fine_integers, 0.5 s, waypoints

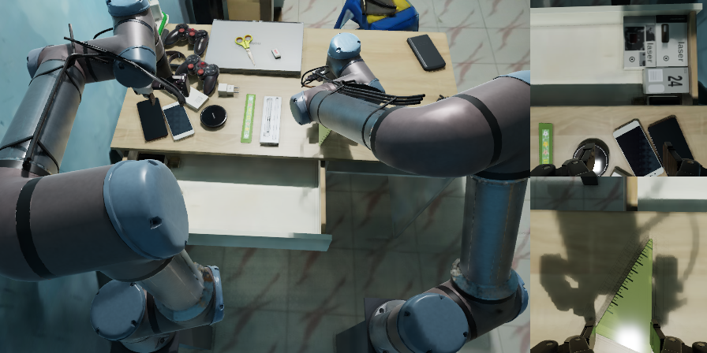R 618 -150 19, 0 0 -100, 2 100 0, 57. L 520 300 213, 0 0 -100, 3 100 0, 72. Camera -84 -6 997, 45 4 -89, 5 -100 -2
61821,-14999,1869,378,31368,3,5734,51987,29977,21321,442,31363,7,7159

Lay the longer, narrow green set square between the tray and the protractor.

61657,-15051,1077,399,31426,-28,1711,51988,30021,21356,311,31367,123,7166
